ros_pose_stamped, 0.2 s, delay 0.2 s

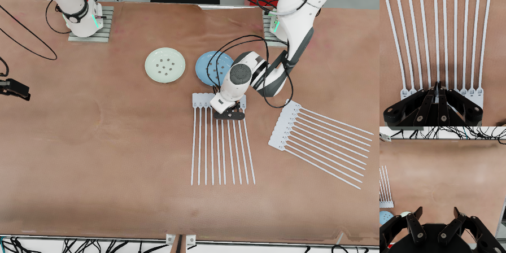R 579 -482 409, -9 0 -100, -3 -100 1, 89. L 448 177 22, -3 -2 -100, -1 -100 2, 7. Camera 860 20 1022, -31 1 -95, -2 100 1
right_pose: {position: {x: 0.5791, y: -0.4819, z: 0.4087}, orientation: {x: 0.999, y: -0.017, z: -0.045, w: 0.002}}
right_gripper: {position: 0.0888}
left_pose: {position: {x: 0.4481, y: 0.1772, z: 0.0223}, orientation: {x: 1.000, y: -0.005, z: -0.015, w: 0.012}}
left_gripper: {position: 0.0074}

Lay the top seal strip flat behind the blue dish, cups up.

left_pose: {position: {x: 0.4425, y: 0.1805, z: 0.0153}, orientation: {x: 1.000, y: -0.005, z: -0.001, w: -0.001}}
left_gripper: {position: 0.0004}
